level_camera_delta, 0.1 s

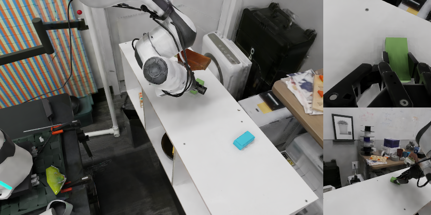R 132 653 655, 43 71 56, 79 0 -61, 32. Camera 974, 0 77 64, 100 0 0

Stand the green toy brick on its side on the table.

R500497499499499501469
